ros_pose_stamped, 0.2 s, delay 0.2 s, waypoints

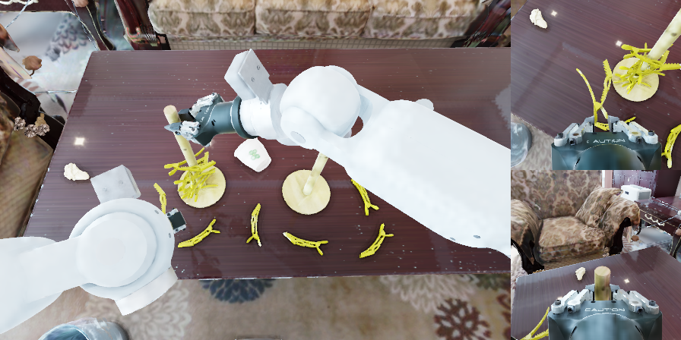R 610 152 297, 31 81 -50, 93 -36 0, 22. L 447 179 162, 31 17 -93, 49 -87 0, 22. Camera 302 0 707, 45 -1 -89, -1 -100 1
right_pose: {position: {x: 0.6096, y: 0.1521, z: 0.2972}, orientation: {x: -0.713, y: -0.492, z: -0.411, w: 0.283}}
right_gripper: {position: 0.0215}
left_pose: {position: {x: 0.4474, y: 0.1790, z: 0.1618}, orientation: {x: -0.951, y: -0.251, z: -0.175, w: 0.044}}
left_gripper: {position: 0.0222}

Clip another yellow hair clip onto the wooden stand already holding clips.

right_pose: {position: {x: 0.6096, y: 0.1521, z: 0.2972}, orientation: {x: -0.713, y: -0.493, z: -0.409, w: 0.285}}
right_gripper: {position: 0.0083}
left_pose: {position: {x: 0.4870, y: 0.1193, z: 0.1773}, orientation: {x: -0.976, y: -0.051, z: -0.213, w: 0.011}}
left_gripper: {position: 0.0114}
